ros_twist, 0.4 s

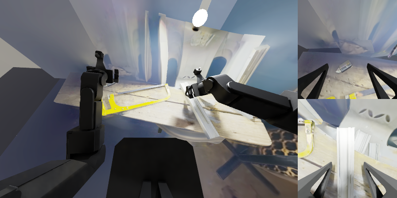R 511 -228 47, 35 8 -93, 25 -97 1, 82. L 598 265 124, 83 9 -55, 0 -99 -16, 99. Base. Camera 217 24 484, 50 2 -87, 0 -100 -2

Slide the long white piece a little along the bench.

right_twist: {linear: {x: 0.003, y: -0.005, z: -0.047}, angular: {x: 0.00, y: -0.01, z: 0.00}}
right_gripper: {position: 0.083}
left_twist: {linear: {x: 0.000, y: 0.000, z: 0.000}, angular: {x: 0.00, y: 0.00, z: 0.00}}
left_gripper: {position: 0.099}
cmd_vel: {linear: {x: 0.000, y: 0.000}, angular: {z: 0.000}}
